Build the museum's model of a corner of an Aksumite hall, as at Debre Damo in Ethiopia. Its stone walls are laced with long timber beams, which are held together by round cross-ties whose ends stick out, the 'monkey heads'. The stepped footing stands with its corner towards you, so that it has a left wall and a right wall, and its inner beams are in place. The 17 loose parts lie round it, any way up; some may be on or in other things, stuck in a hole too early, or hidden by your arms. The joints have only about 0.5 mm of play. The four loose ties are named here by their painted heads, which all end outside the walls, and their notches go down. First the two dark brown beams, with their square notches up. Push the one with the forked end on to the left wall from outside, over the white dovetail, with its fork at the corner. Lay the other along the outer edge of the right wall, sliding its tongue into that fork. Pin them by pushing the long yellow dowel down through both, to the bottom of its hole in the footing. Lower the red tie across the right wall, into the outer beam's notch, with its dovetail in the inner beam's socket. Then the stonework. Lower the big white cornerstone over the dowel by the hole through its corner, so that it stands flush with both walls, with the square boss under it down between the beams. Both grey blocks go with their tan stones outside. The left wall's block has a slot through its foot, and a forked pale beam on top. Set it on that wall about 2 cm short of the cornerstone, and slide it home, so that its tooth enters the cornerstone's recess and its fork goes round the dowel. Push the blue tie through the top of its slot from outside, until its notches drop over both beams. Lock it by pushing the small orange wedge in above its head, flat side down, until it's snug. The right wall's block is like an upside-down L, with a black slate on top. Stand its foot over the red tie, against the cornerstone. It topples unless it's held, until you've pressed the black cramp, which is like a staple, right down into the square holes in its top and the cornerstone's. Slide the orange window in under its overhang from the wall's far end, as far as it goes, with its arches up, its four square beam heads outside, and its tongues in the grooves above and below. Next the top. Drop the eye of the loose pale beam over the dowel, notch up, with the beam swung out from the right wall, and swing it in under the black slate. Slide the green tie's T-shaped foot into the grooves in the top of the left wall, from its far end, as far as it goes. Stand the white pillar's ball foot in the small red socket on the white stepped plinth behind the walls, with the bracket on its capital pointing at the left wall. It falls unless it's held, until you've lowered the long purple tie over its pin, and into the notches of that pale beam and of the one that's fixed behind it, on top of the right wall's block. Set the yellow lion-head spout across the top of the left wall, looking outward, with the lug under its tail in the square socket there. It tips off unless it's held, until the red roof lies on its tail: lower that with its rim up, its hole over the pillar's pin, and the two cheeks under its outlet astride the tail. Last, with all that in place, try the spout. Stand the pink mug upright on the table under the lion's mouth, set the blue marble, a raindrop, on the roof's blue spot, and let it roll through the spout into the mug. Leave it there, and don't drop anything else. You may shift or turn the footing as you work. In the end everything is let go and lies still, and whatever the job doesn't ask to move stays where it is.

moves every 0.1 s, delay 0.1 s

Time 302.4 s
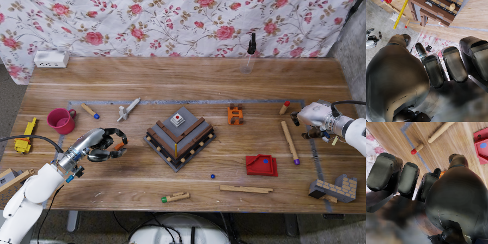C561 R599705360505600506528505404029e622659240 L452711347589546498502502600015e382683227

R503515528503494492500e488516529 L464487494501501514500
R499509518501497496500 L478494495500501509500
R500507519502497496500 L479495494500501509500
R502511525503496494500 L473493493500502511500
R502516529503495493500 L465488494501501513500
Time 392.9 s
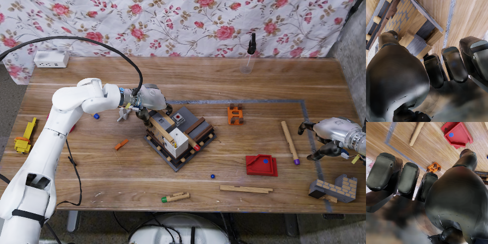C561 R596692339474597498508500400069e624655219 L478718378501600497573501568060e410667291

L499500500499500501490
L498501499
L498502499
L498503499
L499504499
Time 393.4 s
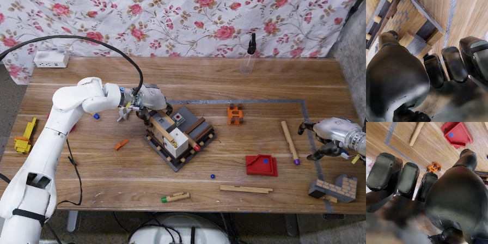C561 R596692339474597498508500400069e624655219 L478718378501600497573501568060e410667292

L499505500
L500504500
L501504501
L501503501
L501502501
L501502499
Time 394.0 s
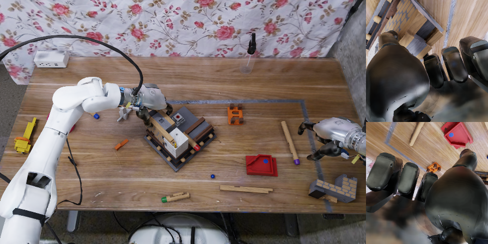C561 R596692339474597498508500400069e624655219 L478718379501600497573502568060e410667292

L500502498501500500490
L500502497
L500503496
L500503496
L500502497
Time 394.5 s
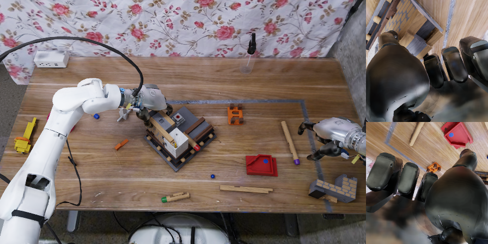C561 R596692339474597498508500400069e624655219 L478718378501600498573501568060e409668291

L500502497
L499502498
L499502498
L499502499
L499502499
L499502499
L499502499
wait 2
L501501498
L502501497
L503502497
